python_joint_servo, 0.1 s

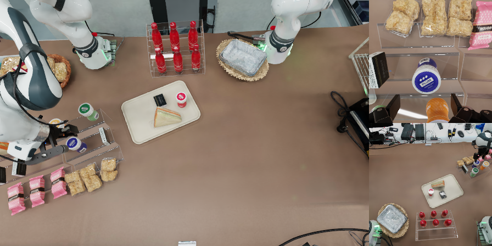R joints 1 14 5 -108 -5 111 -13, 556 39 216, -19 -9 -98, 37 -93 1, 80. Camera 818 540 949, -38 -3 -92, 4 100 -4
arm.servo_j([0.022, 0.249, 0.083, -1.890, -0.081, 1.941, -0.223])
arm.gripper.move(0.080)

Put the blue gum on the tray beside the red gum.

arm.servo_j([0.020, 0.265, 0.085, -1.865, -0.079, 1.932, -0.249])
